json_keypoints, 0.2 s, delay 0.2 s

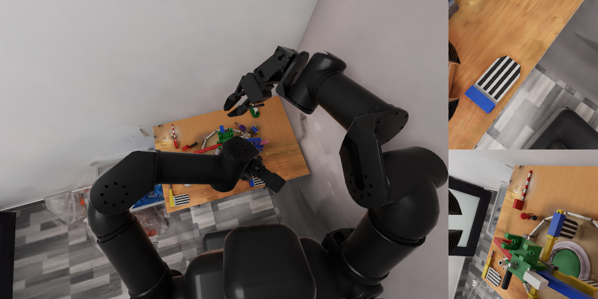R 489 -9 303, -8 64 -77, -93 -33 -18, 14. L 319 -73 91, 1 -18 -98, -66 74 -14, 33. Camera 163 52 908, 31 -4 -95, -15 -99 -1
{"right": {"points": [498.2, -85.4, 395.2, 504.5, -3.4, 306.1, 472.8, -14.8, 300.0]}, "left": {"points": [318.0, -50.9, 209.5, 301.6, -52.8, 87.6, 336.8, -92.2, 95.2]}}

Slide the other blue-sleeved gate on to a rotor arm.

{"right": {"points": [498.3, -85.4, 395.1, 504.9, -3.4, 306.1, 472.4, -15.0, 299.9]}, "left": {"points": [316.0, -63.6, 205.9, 300.8, -52.0, 84.4, 327.4, -99.0, 88.7]}}
